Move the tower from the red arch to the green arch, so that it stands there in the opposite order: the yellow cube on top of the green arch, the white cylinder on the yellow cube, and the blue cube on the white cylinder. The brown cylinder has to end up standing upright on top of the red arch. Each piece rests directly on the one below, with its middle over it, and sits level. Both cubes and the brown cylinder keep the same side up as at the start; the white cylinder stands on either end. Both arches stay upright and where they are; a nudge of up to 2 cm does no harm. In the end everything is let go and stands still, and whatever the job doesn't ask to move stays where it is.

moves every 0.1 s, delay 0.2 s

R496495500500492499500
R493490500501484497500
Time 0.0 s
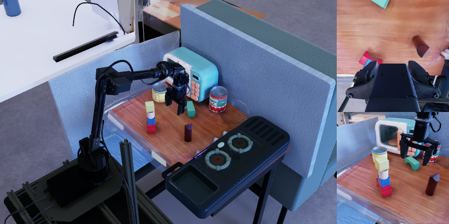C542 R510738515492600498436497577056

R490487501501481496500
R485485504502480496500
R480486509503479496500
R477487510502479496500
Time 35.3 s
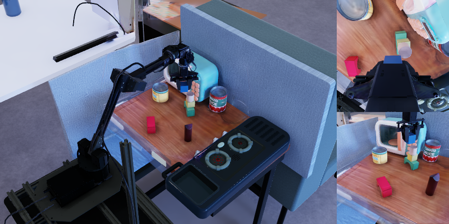C542 R520734541502600499400502492029

R513511499
R513512499
R511511498
R510508498
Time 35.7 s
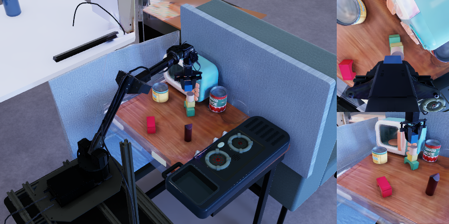C542 R523736543502600499400502492029

R508506497
R506507495
R504508495
R504509495
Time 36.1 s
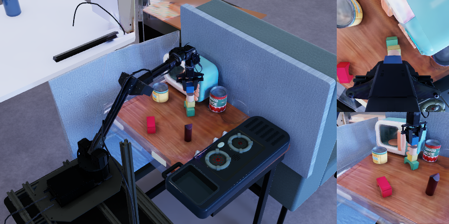C542 R525739544502600499400502493029

R505507496
R505504497
R506503497
R506502497
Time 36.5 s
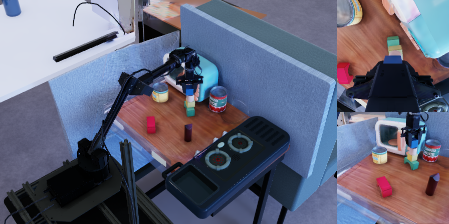C542 R524741543500600498400500493029

R506502497
R506502497
R505501497
R503500498
hold
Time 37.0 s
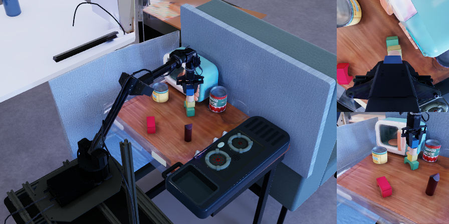C542 R525741543500600499400500494029

hold
hold
R500502500
R501503499500499500490
R501503499
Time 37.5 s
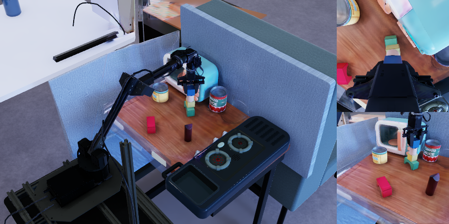C542 R526741543501600499400501494029

R500502498
R500501498500500501528
R500501498499500501528
R501501499499500500523
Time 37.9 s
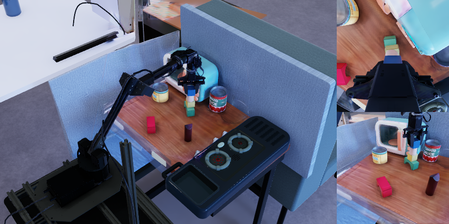C542 R526741543501600500400501494031

R500500499499500500506
hold
hold
hold
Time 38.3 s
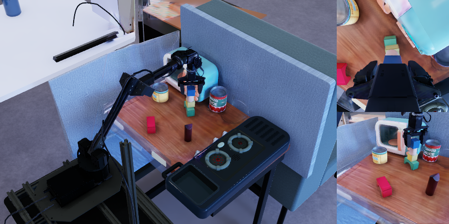C542 R526742543501600500400501494056

R501486500
R502472500
R500471488
R498478474
R498481468
R499485466502501498500
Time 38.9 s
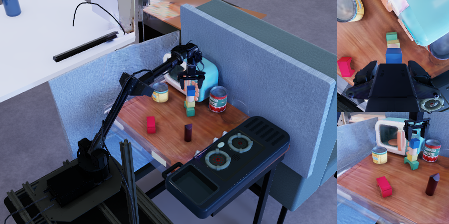C542 R525735540499600498400498493056

R497497464
R496502462
R498499477
R499502478
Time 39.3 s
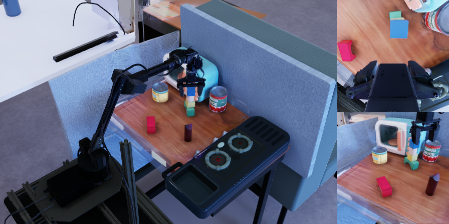C542 R524733526499600498400498492056

R497508473
R495510468
R499504478
R500504484
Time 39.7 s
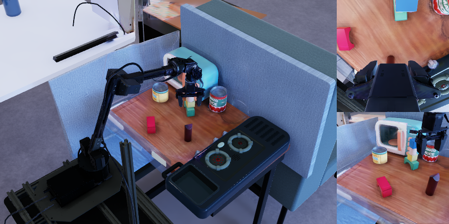C542 R523736516499600498400498492056

R499506486
R498507485
R499505488
R500504491
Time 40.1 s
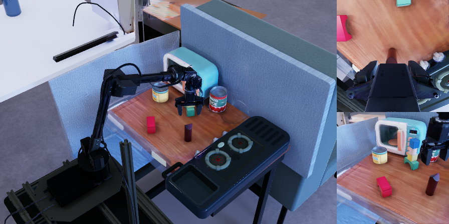C542 R523739509499600498400498493056

R500504494
R500504496
R499504497
R499505497
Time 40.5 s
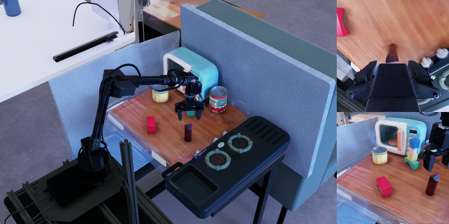C542 R522741506499600499400499493056

R499505497
R500503498
hold
hold
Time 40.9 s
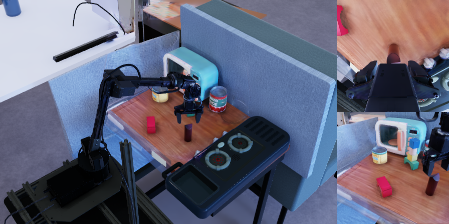C542 R522743505499600499400499493056

hold
hold
hold
hold
hold
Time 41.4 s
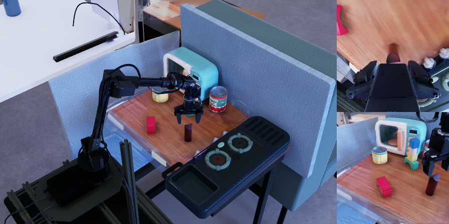C542 R522743505499600499400499493056

hold
R499513499500499500500
R498527499500498500500
R498529499
R498525499
R498518500
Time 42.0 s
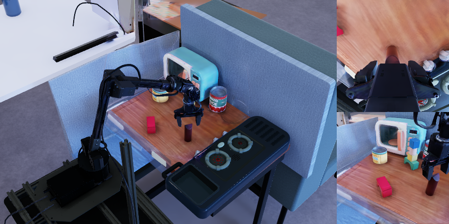C542 R522748505502600500400502492056

R498513501
R498508501500500501460
R498505500500500501460
R499503501500500501460
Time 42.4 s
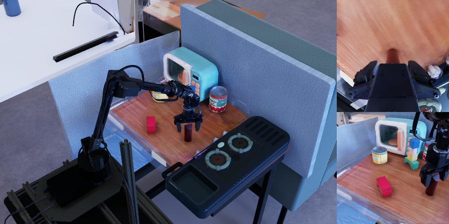C542 R522754504501600500400501492049

R499502501499500501474
R499503501500500501474
R499502501500500501474
R502490503
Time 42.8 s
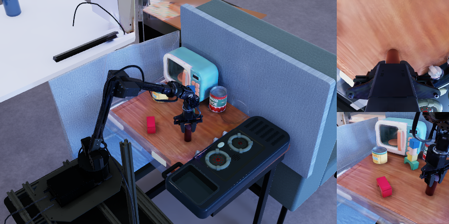C542 R522754504501600500400501491027

R504478505
R502479504
R499484502
R498490501
R499493502
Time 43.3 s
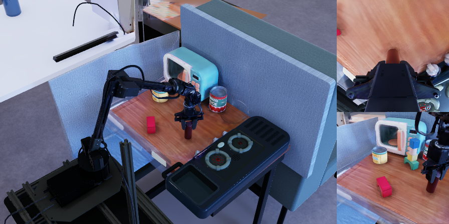C542 R522751504499600499400499491027

R499496502
R499496502
R499496502
R499496502
R500497501
